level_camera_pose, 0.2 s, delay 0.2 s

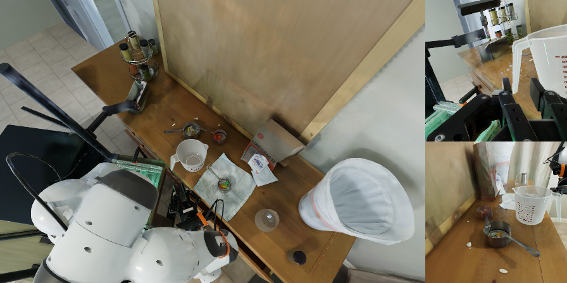R -135 817 202, -40 -1 92, 89 26 38, 28. Camera 909, 1 89 45, 100 -1 0
R466704300460499592589526538028

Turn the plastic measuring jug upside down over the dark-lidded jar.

R459712318463500593590526536028
